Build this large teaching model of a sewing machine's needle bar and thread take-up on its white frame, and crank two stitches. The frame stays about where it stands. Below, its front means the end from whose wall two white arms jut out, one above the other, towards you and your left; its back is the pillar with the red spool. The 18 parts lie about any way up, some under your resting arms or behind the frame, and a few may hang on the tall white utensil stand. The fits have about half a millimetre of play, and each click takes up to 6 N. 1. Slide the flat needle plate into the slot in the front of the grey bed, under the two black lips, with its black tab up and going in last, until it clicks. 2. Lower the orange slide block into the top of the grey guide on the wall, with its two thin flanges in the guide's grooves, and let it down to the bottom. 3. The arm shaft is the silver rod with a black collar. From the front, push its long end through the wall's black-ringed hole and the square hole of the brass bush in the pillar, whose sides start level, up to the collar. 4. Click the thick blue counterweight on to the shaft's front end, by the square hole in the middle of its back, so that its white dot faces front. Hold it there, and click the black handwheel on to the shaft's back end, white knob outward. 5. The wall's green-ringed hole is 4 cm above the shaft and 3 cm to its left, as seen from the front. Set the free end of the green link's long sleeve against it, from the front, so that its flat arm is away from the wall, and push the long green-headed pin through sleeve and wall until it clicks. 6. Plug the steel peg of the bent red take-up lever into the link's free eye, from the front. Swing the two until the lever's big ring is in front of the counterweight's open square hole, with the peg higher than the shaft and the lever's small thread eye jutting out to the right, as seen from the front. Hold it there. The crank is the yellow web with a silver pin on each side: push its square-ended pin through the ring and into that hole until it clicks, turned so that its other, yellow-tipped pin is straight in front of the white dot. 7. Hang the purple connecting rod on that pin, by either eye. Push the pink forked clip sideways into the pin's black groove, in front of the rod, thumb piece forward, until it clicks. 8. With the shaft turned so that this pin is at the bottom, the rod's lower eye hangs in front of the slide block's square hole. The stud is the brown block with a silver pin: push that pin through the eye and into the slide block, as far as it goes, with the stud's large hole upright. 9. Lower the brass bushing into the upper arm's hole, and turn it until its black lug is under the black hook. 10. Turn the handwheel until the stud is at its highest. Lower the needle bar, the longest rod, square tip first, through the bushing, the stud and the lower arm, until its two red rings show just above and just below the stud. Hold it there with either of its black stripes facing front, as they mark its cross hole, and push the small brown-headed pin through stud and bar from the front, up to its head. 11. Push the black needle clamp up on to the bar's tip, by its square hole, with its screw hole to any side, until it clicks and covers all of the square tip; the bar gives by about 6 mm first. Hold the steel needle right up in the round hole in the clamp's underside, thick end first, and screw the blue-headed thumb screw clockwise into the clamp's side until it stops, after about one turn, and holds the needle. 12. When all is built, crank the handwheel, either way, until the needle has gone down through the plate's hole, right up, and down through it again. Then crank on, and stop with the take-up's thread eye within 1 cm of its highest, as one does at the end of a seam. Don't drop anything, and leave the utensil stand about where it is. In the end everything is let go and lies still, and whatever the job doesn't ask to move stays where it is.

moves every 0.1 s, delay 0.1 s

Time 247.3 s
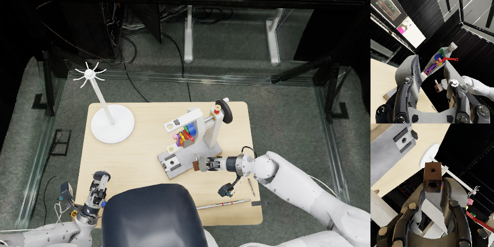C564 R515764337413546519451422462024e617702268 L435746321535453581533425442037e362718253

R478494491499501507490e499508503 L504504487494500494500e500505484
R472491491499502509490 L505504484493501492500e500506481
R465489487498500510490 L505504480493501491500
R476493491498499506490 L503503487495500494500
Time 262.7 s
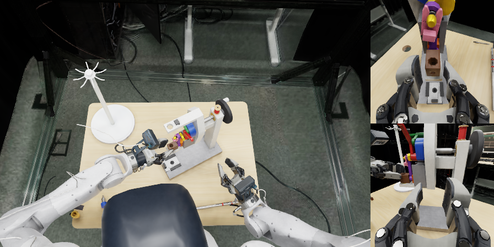C564 R538747335445471579582500557033e620711250 L492758354584525548550501413035e378734273

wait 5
L496499497
L491497495
L485494492
L480492489
L475495493497491500500
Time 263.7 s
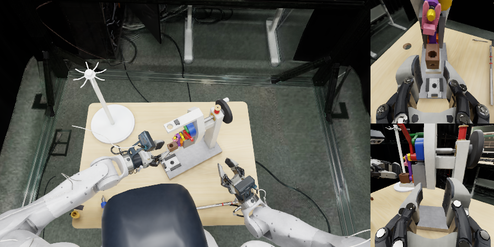C564 R538747335445471579582500557033e620711250 L487757351584526548550501413035e375732270

L472497499493481501500
L473504500491476501500
L474510502491473501500
L471518497489472501506e504514483
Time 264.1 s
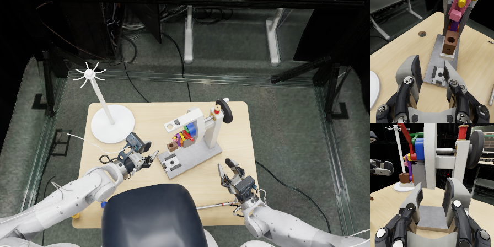C564 R538747335445471579582500557033e620711250 L473759352562535571577494436035e371730262

L470520491490472500506e507517483
L466523483490472500509
L463525476489472500506
L464524470490475500500
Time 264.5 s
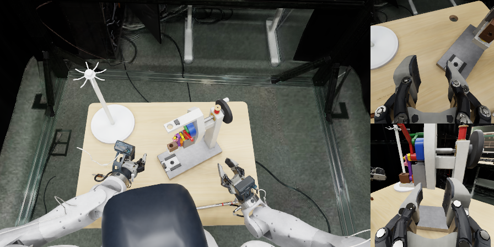C564 R538747335445471579582500557033e620711250 L459767349532545583595489470043e372735255

L466522468491479500500e511519462
L465522465492481501500e523528437
L460523464492479500500
L459524461491479499500
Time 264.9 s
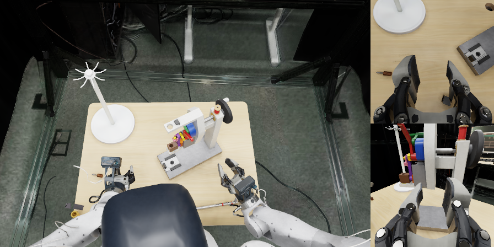C564 R538747335445471579582500557033e620711250 L442776334501556583599490505045e379742236

L459522460492481499500e530504432
L458521458493482500500e529495435
L458521457493482501500
L459519458494483501500
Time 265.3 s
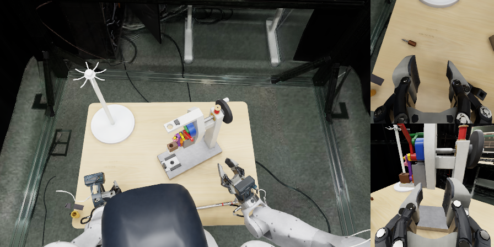C564 R538747335445471579582500557033e620711250 L428783321483562577596492528045e388743213

L459518459494484500500e526478451
L459518458494485500500e530476452
L459517458494486501500
L463515462495488501500
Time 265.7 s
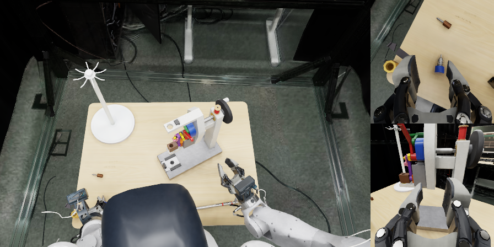C564 R538747335445471579582500557033e620711250 L410791303466568565587496550045e399734193

L468512468496489501500e534481471
L472511473496491501500e539487475
L473511475496491501500
L483506485498495501500
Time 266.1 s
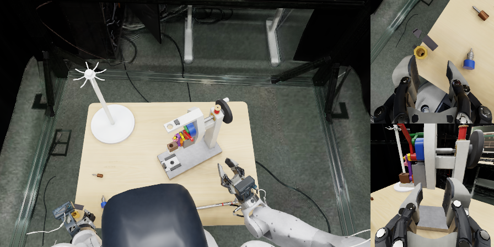C564 R538747335445471579582500557033e620711250 L401794293459570558580498559045e408728184

L494502495e510498496
Le507501498
hold
hold
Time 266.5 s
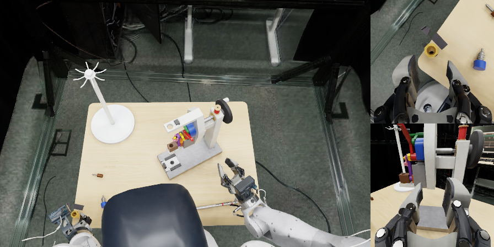C564 R538747335445471579582500557033e620711250 L398795291457571556579499561045e412727183

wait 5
L497504502
L495507504500501500500
L493508508e514510502
L493508509500502500500e517511503
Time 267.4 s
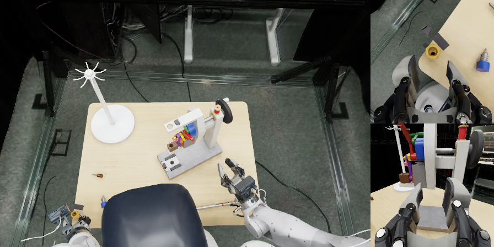C564 R538747335445471579582500557033e620711250 L397797292457571556579500561045e412728183

L493508507
L493505505
L496504505
L497503505e508506503
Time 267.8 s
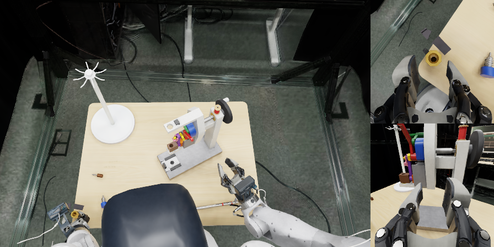C564 R538747335445471579582500557033e620711250 L394800294458571556580500560045e416731184

L498503505e510507503
L497503505
L496504505
L497503505
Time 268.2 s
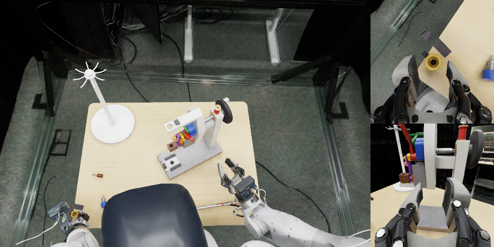C564 R538747335445471579582500557033e620711250 L393802295458571556580500560045e418733185

L499501503
L500499502
L500499502501501500460
L500499502501501500460
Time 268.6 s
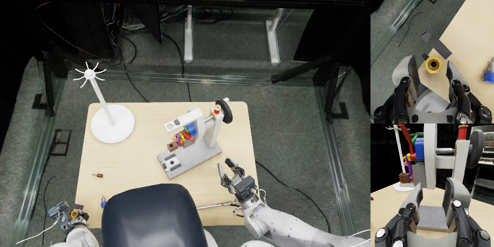C564 R538747335445471579582500557033e620711250 L393803296458571557580499560039e418734186

L499500500500500501468
L500500500500500501474
L500500500500500500474
L501500500500500500474
